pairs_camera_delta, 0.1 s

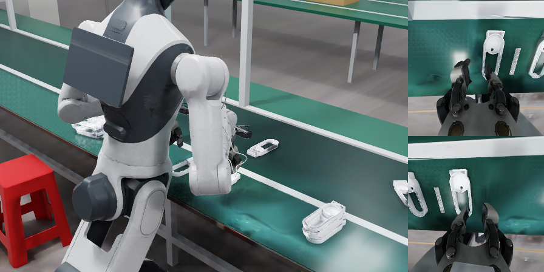R 103 118 1864, 21 72 66, 74 33 -59, 31. L -109 28 2047, 26 74 62, 73 26 -63, 32. Camera 1011, 0 -90 -43

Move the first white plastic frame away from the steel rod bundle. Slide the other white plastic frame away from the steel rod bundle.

done
